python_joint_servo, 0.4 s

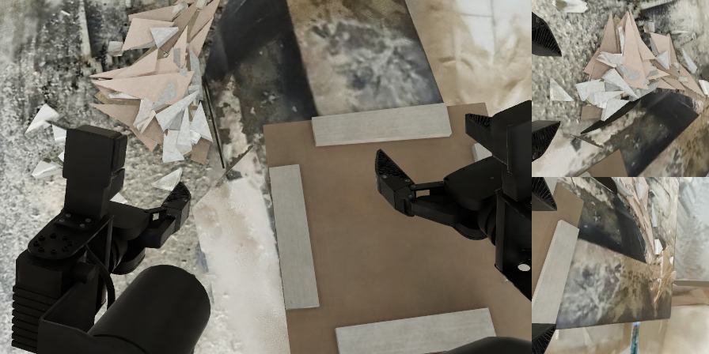R joints 26 -21 -16 -160 -56 71 -28, 370 -209 117, 81 15 -57, 17 -98 -2, 108. L joints 0 1 -29 -135 -88 89 -86, 396 110 66, 58 -30 -75, -46 -89 0, 70. Camera 149 26 739, 32 -8 -95, -23 -97 0
right.servo_j([0.460, -0.373, -0.283, -2.795, -0.980, 1.236, -0.483])
right.gripper.move(0.108)
left.servo_j([0.005, 0.013, -0.501, -2.353, -1.540, 1.556, -1.505])
left.gripper.move(0.070)

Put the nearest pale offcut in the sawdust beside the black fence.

left.servo_j([0.000, 0.010, -0.509, -2.345, -1.527, 1.557, -1.490])
left.gripper.move(0.069)
